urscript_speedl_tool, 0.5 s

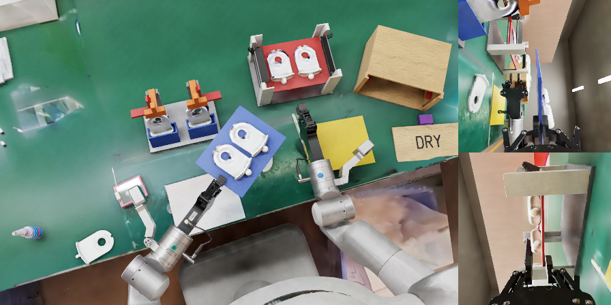R 181 961 339, -24 -1 97, 1 100 1, 18. L -19 886 149, 60 0 80, -1 -100 1, 4. Camera 1036, 0 97 23, 100 0 0

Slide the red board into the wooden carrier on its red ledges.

speedl(in_tool([0.006, 0.014, 0.021, -0.01, 0.07, 0.01]), a=5) # right
rq_move(185) # right
speedl(in_tool([0.000, 0.000, 0.000, 0.00, 0.00, 0.00]), a=5) # left
rq_move(255) # left
